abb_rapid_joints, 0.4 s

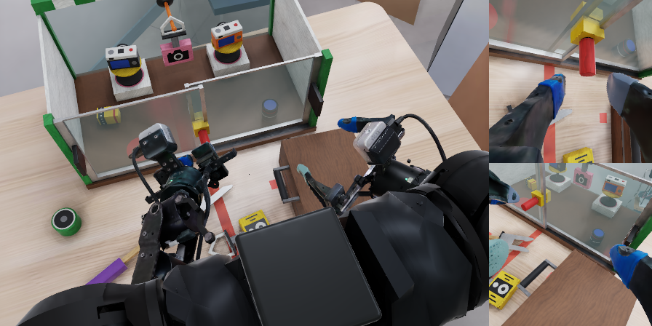R joints -43 31 11 111 14 22 10, 236 -163 203, 84 46 -28, 51 -86 11, 93. L joints 1 -7 26 95 -36 20 27, 330 12 132, 76 -34 -56, -4 -87 49, 35. Camera -51 66 787, 45 -16 -88, -34 -94 0
T_ROB_R: MoveAbsJ [-43.0,30.6,10.9,111.3,14.1,22.1,10.2], vmax, fine, tool0;
T_ROB_R: g_MoveTo 92.8;
T_ROB_L: MoveAbsJ [1.5,-6.7,26.2,95.4,-36.0,20.4,26.7], vmax, fine, tool0;
T_ROB_L: g_MoveTo 35.0;

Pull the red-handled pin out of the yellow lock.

T_ROB_L: MoveAbsJ [-4.6,-6.3,28.8,87.1,-39.8,20.0,23.2], vmax, fine, tool0;
T_ROB_L: g_MoveTo 34.6;
